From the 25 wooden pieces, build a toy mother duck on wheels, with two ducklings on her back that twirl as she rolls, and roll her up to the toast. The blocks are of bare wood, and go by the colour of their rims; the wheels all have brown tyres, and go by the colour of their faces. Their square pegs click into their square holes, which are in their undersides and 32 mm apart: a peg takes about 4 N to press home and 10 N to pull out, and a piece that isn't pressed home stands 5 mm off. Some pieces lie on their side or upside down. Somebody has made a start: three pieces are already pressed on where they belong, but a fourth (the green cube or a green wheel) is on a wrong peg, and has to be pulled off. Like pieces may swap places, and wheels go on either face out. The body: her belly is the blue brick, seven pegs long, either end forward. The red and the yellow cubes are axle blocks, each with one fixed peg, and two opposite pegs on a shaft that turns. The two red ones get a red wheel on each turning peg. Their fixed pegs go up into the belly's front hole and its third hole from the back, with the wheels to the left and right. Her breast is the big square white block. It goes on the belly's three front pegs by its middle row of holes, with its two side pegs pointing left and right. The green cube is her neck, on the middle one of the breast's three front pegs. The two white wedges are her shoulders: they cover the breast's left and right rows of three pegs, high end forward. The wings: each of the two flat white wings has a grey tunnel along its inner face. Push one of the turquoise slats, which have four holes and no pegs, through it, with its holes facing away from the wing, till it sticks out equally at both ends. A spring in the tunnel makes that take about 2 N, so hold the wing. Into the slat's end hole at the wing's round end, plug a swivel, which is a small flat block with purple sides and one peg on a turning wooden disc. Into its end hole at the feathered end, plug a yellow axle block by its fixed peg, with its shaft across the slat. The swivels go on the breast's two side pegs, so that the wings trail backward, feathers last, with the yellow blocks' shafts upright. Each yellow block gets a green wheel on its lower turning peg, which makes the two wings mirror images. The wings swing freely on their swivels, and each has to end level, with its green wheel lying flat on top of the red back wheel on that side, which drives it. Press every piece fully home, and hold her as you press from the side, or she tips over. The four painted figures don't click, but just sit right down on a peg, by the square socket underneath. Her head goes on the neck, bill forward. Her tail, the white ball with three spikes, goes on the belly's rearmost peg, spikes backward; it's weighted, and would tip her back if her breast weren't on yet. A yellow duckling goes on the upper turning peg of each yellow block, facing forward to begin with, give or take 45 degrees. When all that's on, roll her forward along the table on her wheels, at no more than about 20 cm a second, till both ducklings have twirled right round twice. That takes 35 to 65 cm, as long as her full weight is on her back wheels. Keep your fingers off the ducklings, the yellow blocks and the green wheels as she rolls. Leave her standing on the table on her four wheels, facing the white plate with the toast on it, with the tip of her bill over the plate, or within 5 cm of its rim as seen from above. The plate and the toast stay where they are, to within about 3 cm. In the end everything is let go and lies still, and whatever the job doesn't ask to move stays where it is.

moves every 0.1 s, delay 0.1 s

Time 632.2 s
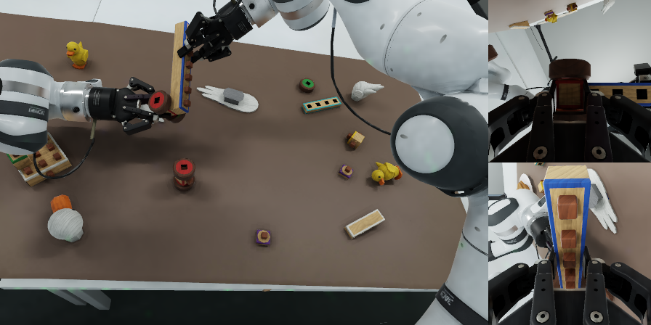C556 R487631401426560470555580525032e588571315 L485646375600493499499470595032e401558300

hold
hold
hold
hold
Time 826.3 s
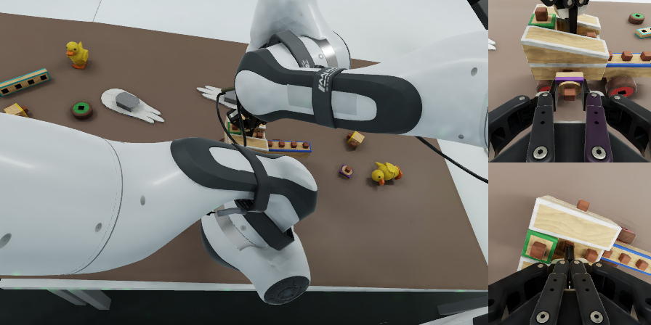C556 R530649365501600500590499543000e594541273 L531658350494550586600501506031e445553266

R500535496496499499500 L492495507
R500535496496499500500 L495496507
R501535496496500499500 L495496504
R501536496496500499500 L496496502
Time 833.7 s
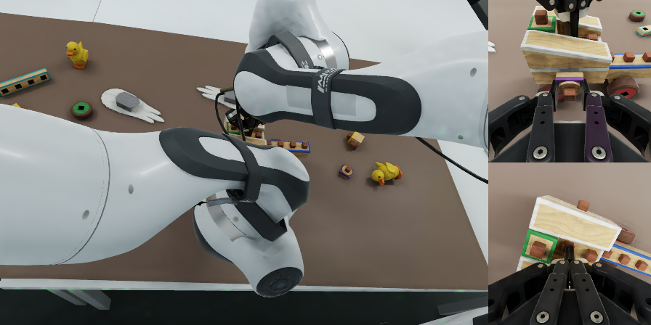C556 R529649365500600501590500543000e594541273 L530658351494551586600502506031e443552266

R502534506 L507505476495502498490
R502534506 L507506475495502498490
R502534506 L507506477495502498490
R501534506 L506507477495502498490
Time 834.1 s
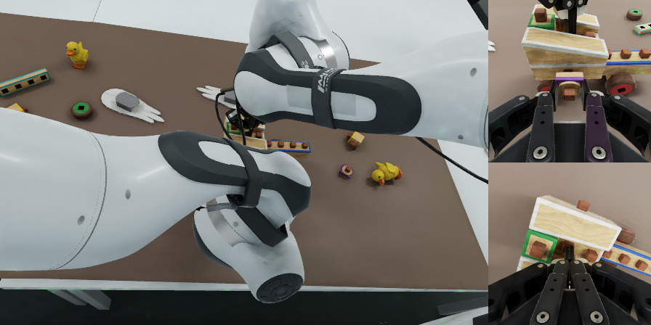C556 R529649365500600501590499543000e594541273 L531657348496551586600502504031e443552265

R501534506 L506509477494501498490
R501534506 L506510475494501498490
R501534506 L507510475494501498490
R501534506 L506510477494501498490
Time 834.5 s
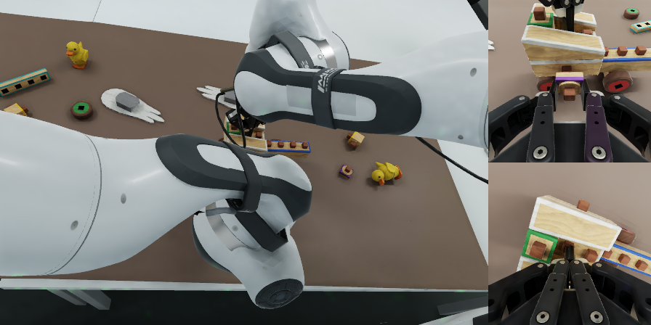C556 R529649365500600501590499543000e594541273 L531657346497551586600502503031e442551265

R501534506 L505510479494500498490
R501534506 L504510481494500498490
R501534506 L504510482494500498490
R501534506 L504510482494500498490
R501534506 L504510482494500498490
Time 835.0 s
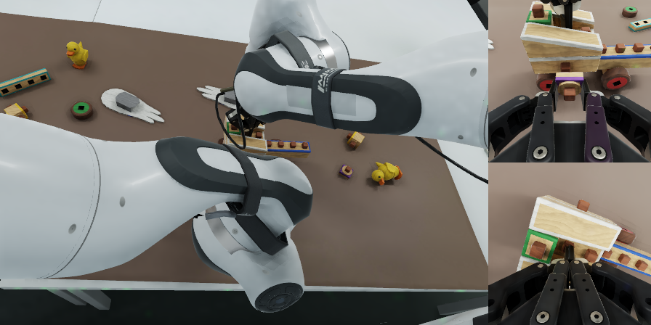C556 R529649365500600501590499543000e594541273 L531658345497552586600502503031e442551265

R501534506 L504508484495500498490
R501534506 L503505489497500499490
R501534506 L502503495
R502534506 L501501499
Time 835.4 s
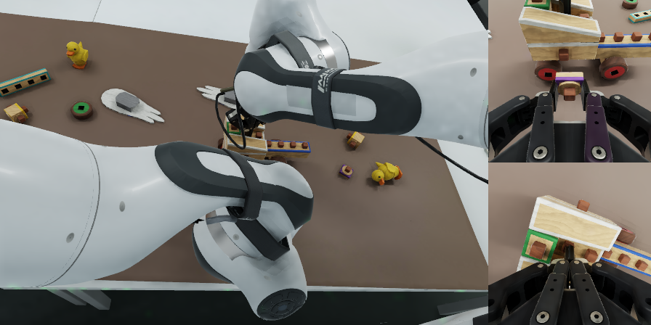C556 R529649365500600501590499543000e594541273 L532659341497555584600501503031e442551264

R501534506
R501534506
R501534506
R501534506
R501534506
R501534506
R501534506
R501534506
R501534506 L502501495499501500490
R501534506 L503502489498502499490
R501534506 L504502484498502499490
R501534506 L503501482
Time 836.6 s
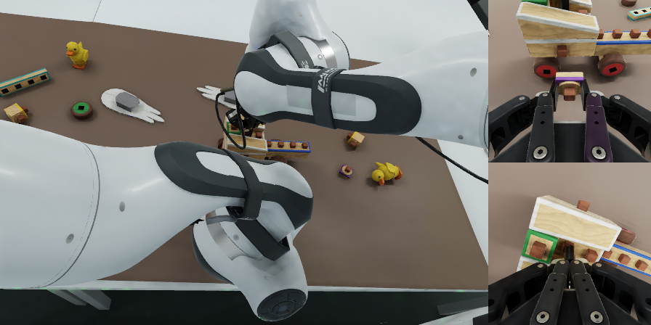C556 R529649365500600501590499543000e594541273 L533660340499557582600500502031e442551264

R501534506 L502500482498501500490
R501534506 L501500486
R501534506 L500499488
R501534506 L500500489
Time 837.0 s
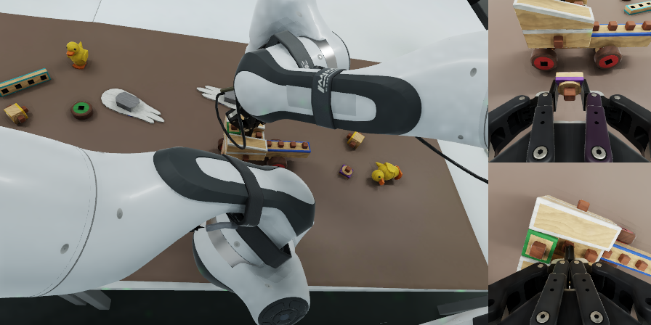C556 R529649365500600501590499543000e594541273 L534661336500558582600499501031e442551263

R501534506 L500500487499501500490
R501534506 L500500486
R501534506 L500499489
R501534506 L499499491
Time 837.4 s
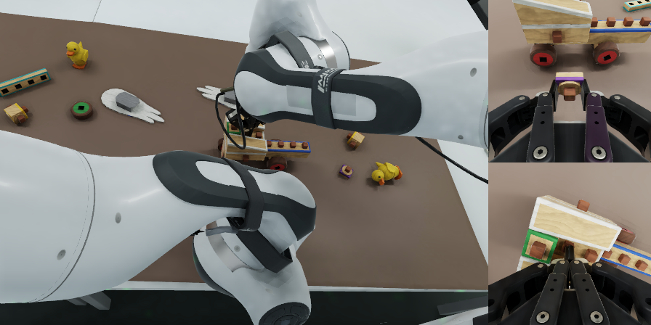C556 R529649365500600501590499543000e594541273 L535661334500559581600499501031e442551263

R501534506 L499499494
R501534506 L498499495
R501534506 L498500495
R501534506 L498500495
R501534506 L499499496
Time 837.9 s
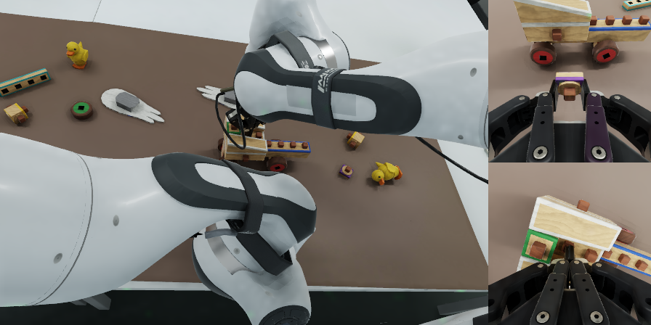C556 R529649365500600501590499543000e594541273 L535661333500559581600499500031e441550262

R501534506 L499499497
R501534506
R501534506
R501534506
